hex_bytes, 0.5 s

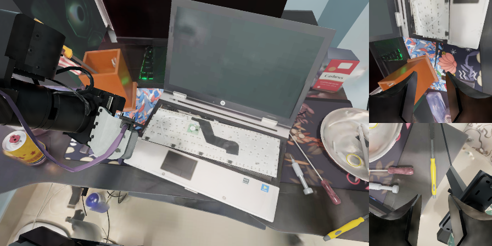R 342 427 39, 38 91 14, 36 -1 -93, 39. L -163 352 221, 49 82 29, -34 49 -80, 43. Camera 547, -5 86 50, 100 6 0

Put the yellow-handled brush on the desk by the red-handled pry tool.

done
